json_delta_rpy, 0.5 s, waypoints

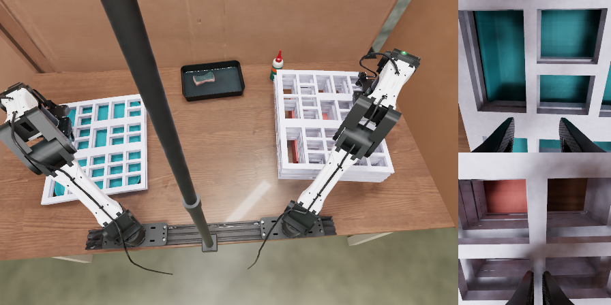R 346 -521 144, 5 -2 -100, -10 -100 1, 9. L 340 518 87, 6 3 -100, 9 -100 -2, 35. Camera -162 -45 873, 47 -2 -88, -5 -100 -1

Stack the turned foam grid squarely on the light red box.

{"right": {"position": {"x": 0.3, "y": 1.0, "z": -16.1}, "rotation": {"roll": 1.0, "pitch": 0.1, "yaw": 0.6}, "grip": 0.00}, "left": {"position": {"x": 4.2, "y": 5.9, "z": -8.0}, "rotation": {"roll": -1.3, "pitch": -0.2, "yaw": 0.1}}}
